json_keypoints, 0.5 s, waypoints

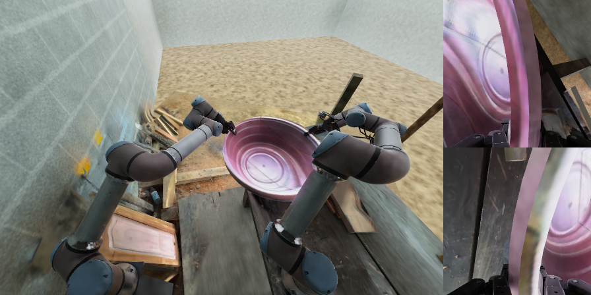R 707 -626 184, 23 60 -77, -38 78 50, 35. L 733 -149 183, -15 -69 -70, 38 62 -69, 35. Camera -57 -57 926, 67 -1 -74, -3 -100 -1
{"right": {"points": [679.9, -698.0, 276.0, 718.0, -647.6, 170.3, 697.0, -604.5, 197.7]}, "left": {"points": [750.7, -65.6, 267.9, 743.0, -132.0, 164.5, 722.2, -165.8, 202.3]}}

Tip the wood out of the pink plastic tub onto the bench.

{"right": {"points": [687.4, -701.1, 277.7, 719.6, -637.4, 180.7, 711.9, -621.7, 190.5]}, "left": {"points": [755.9, -68.7, 269.3, 741.5, -145.6, 177.8, 733.9, -158.1, 191.7]}}
